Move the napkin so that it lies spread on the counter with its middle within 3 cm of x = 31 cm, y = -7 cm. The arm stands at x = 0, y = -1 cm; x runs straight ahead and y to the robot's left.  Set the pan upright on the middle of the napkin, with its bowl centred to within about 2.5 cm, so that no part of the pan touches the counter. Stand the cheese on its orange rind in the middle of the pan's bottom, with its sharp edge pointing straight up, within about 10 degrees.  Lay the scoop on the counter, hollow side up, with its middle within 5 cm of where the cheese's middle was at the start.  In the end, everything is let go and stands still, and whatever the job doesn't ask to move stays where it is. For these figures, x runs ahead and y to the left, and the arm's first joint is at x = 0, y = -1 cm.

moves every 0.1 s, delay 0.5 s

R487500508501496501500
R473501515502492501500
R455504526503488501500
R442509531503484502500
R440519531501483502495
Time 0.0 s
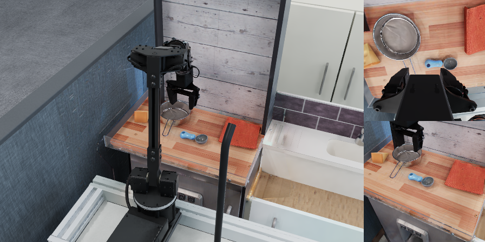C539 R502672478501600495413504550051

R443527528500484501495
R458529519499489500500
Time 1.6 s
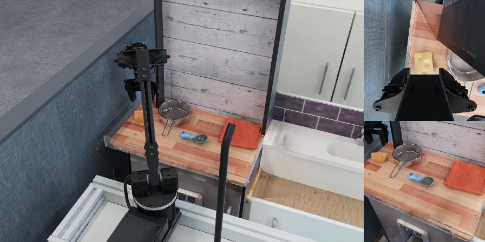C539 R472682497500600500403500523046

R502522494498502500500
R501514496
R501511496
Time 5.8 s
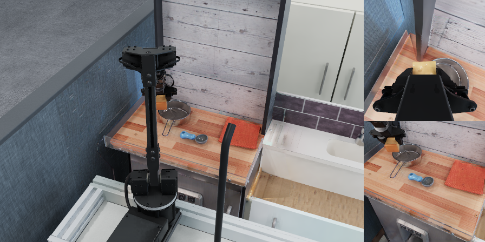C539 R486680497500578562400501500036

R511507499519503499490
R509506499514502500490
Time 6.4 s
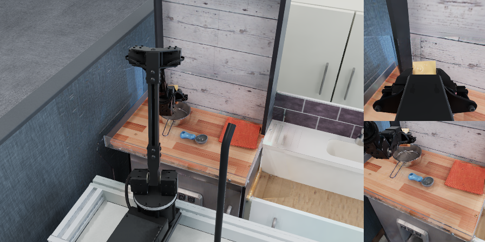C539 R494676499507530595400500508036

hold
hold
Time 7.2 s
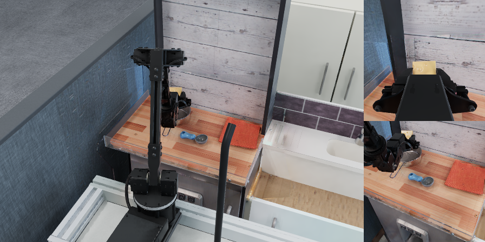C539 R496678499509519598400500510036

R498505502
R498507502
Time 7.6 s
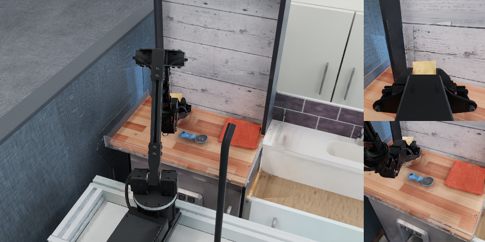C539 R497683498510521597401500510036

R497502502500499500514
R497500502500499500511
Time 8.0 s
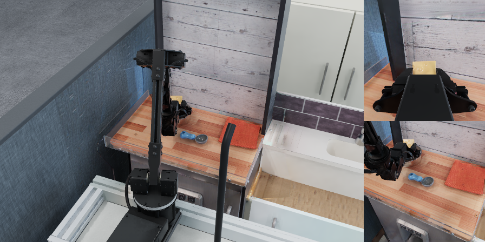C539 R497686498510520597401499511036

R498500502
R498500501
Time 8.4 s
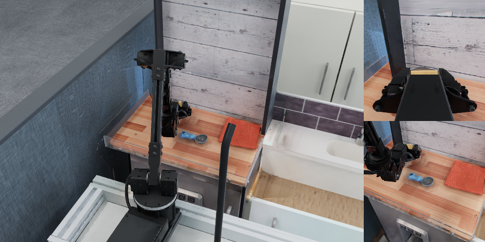C539 R497687499510520597401499511046

hold
hold
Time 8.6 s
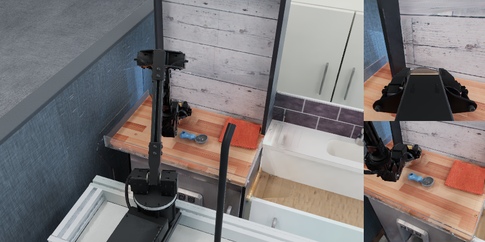C539 R497687499510520597401499511046

hold
hold
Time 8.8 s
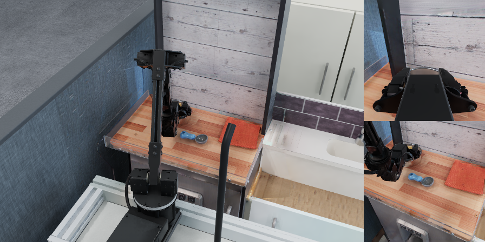C539 R497687499510520597401499511046

R500492490496500500500
R498483481493500501500
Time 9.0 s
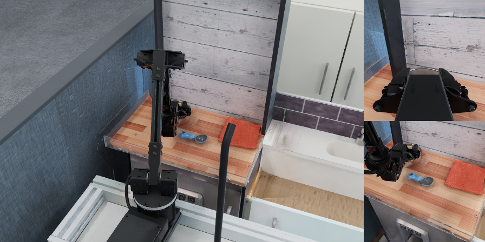C539 R496686499510520598401499510046

R501479478488501501500
R503480480484502501500
R507481482481503502500
R510484482478504503500
R511488483477504503500
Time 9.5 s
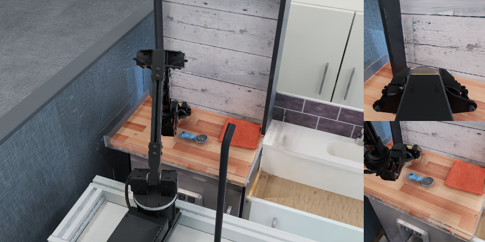C539 R496686497510524597401499510046

R512491485477504503500
R512493486476505503500
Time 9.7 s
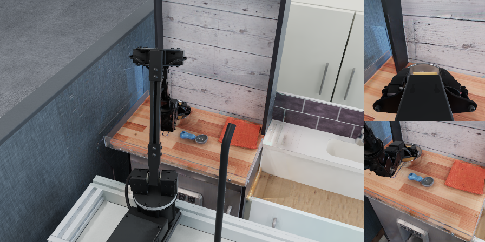C539 R496683493510535593401500510046

R512495487476505503500
R512496486476504503500
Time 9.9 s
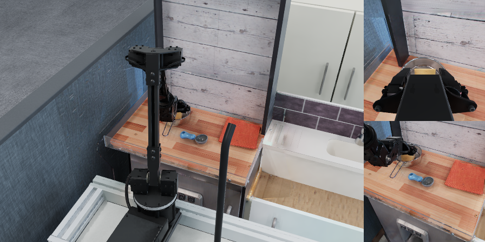C539 R496681489509551585401500511046

R512498486476503503500
R511499487479491501500
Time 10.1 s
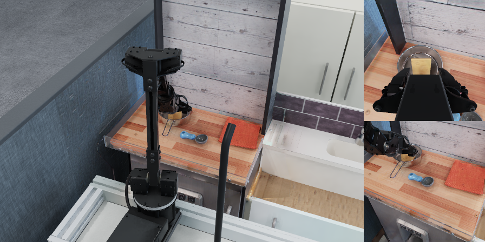C539 R497681484509568573401500513046

R510500488481479499500
R509502490486472498500
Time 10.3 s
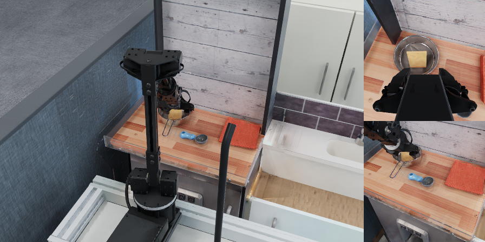C539 R499680481509581559401500515046

R508503493490466497500
R507504492491465497496
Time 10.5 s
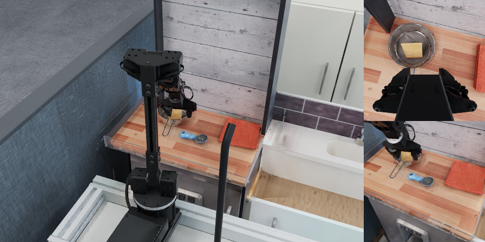C539 R500680478508590542401501517046

R506504493491465498500
R506504492491466498500
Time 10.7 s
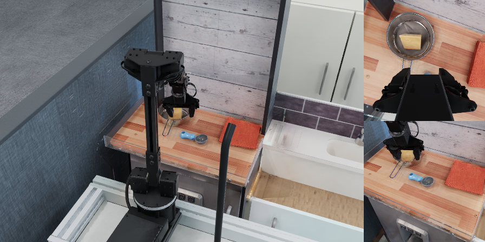C539 R501679476505595530400504504046

R506504492491466498500
R506504493493471498500
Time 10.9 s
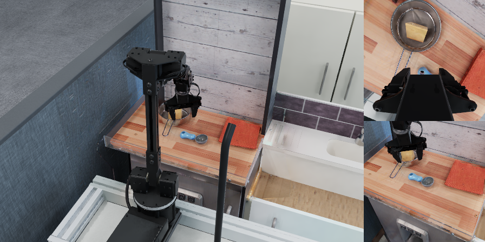C539 R502679474502598521403507478046

R506505495494477498500
R505511496496487498500
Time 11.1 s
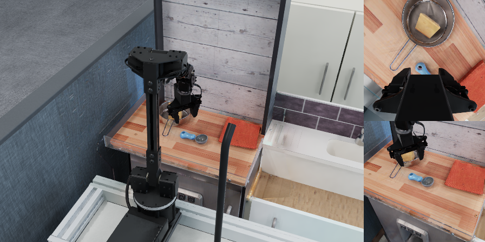C539 R503680473500599515413507451044

R504516497498496499500
R502512497
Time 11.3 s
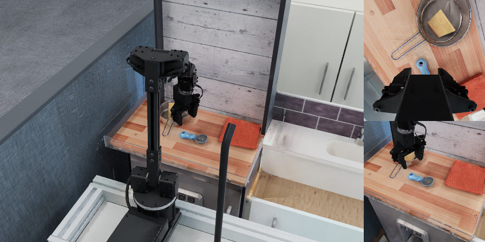C539 R503680471498600509430505429043

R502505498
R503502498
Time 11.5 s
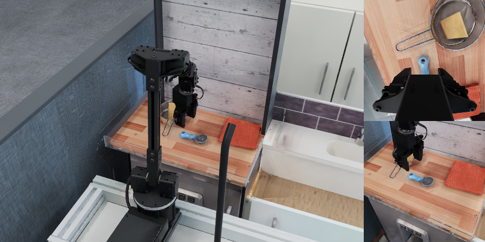C539 R504681470499600504446503416043

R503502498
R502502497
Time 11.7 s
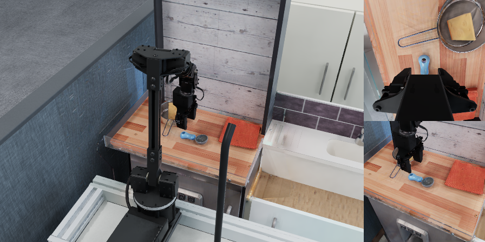C539 R504683470499600502452502412043

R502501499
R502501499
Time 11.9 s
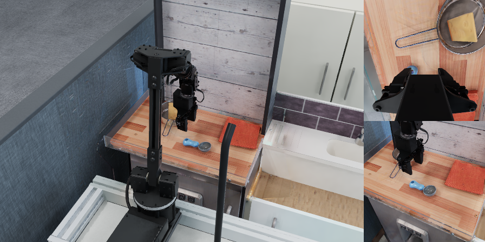C539 R505684470499600502453502412043

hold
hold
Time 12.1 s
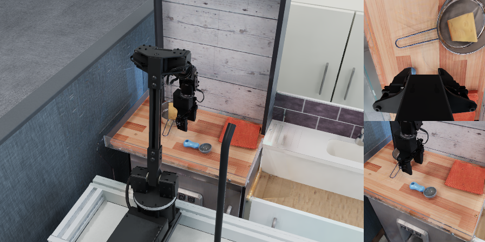C539 R505684470499600502453502412043

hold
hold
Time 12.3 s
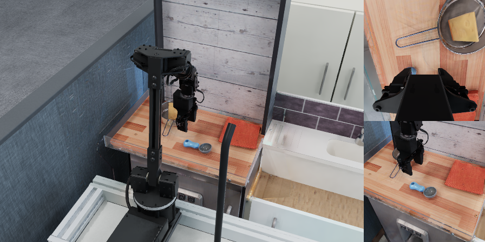C539 R505685470500600502453501412043

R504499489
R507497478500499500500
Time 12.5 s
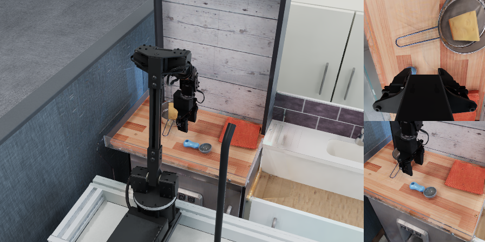C539 R505685470500600502453501412043

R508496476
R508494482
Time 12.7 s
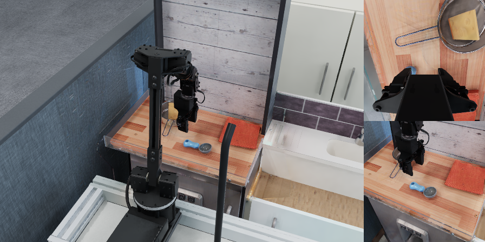C539 R505685470500600502453501412043

R505496490
R502498496
hold
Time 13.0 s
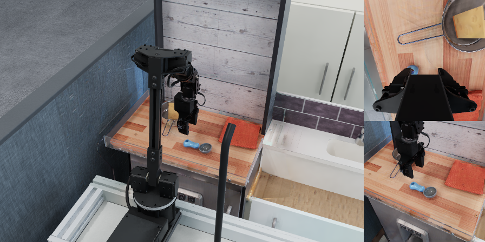C539 R506686467499600500454500411043

hold
hold
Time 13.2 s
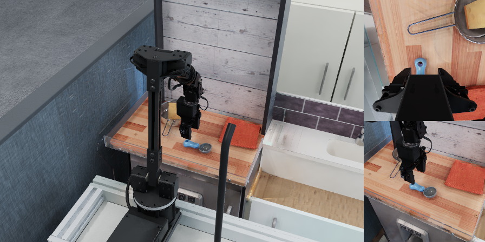C539 R507685462499600500455499411043

hold
hold
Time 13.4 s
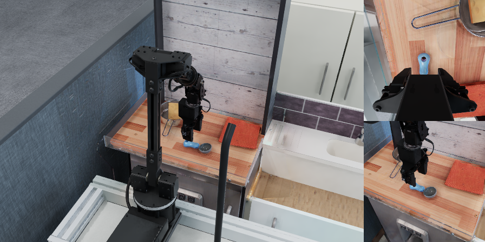C539 R508685460500600500454500411043

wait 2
R500509500
R499516500
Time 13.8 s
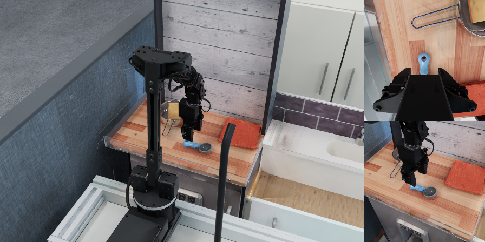C539 R508685460500600500454500411043

R498517498
R497516498
R498512499
R498511499
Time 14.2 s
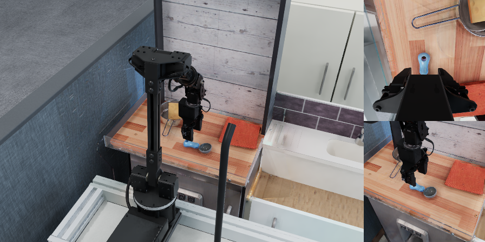C539 R509685461500600501454501411043

R497510499
R497510499
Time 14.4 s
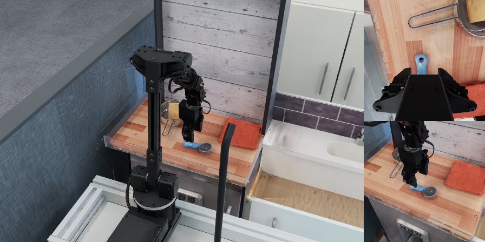C539 R509687461501600503454503411043

R497509499
R497509499
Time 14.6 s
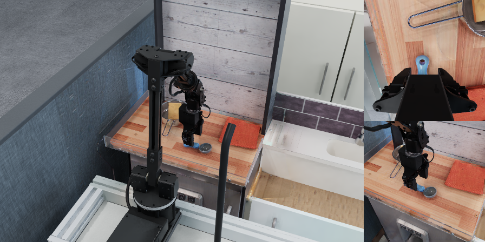C539 R509690461501600502454503411043

R497508499
R497504500499500501460
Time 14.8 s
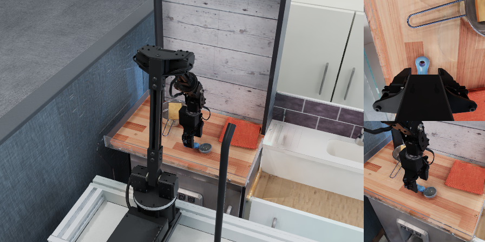C539 R509692461501600502454503411043

R498502500499500501460
R498501500500500501473
